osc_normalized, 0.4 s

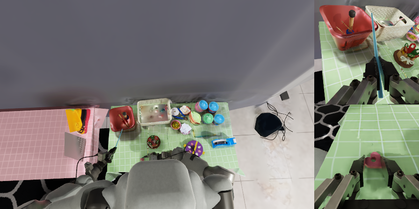R 195 116 13, -1 84 -54, 100 2 0, 29. L 268 290 172, 71 -48 -51, -35 -88 33, 4. Camera 69 -4 1486, 36 0 -93, -4 -100 -1

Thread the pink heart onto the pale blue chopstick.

[0.011, 0.008, 0.084, -0.018, 0.044, -0.037, 0.99, 0.003, 0.003, 0.000, 0.000, 0.000, 0.000, 1.00]
